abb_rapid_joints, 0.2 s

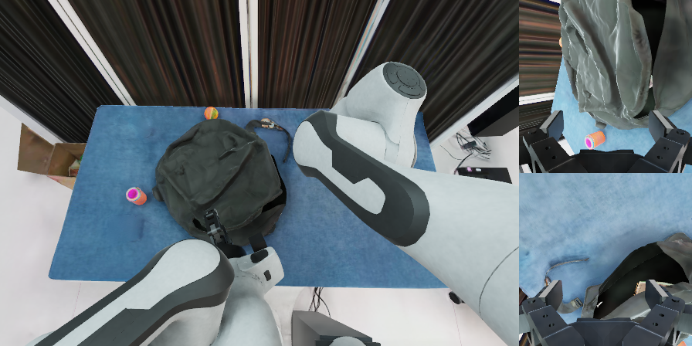R joints 28 -4 -18 -138 16 140 67, 499 -127 216, 9 22 -97, -92 40 0, 82. L joints -44 -37 -6 -173 61 132 -77, 302 84 218, 66 29 -69, -60 -34 -72, 85. Camera 194 -4 848, 37 1 -93, 5 -100 1
T_ROB_R: MoveAbsJ [28.5,-4.2,-18.2,-137.9,16.3,140.3,67.1], vmax, fine, tool0;
T_ROB_R: g_MoveTo 82.1;
T_ROB_L: MoveAbsJ [-44.3,-36.9,-6.4,-172.8,61.0,132.5,-77.2], vmax, fine, tool0;
T_ROB_L: g_MoveTo 84.6;

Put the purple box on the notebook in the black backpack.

T_ROB_R: g_MoveTo 81.9;
T_ROB_L: MoveAbsJ [-44.3,-37.1,-6.4,-172.9,60.9,132.4,-77.1], vmax, fine, tool0;
T_ROB_L: g_MoveTo 84.8;
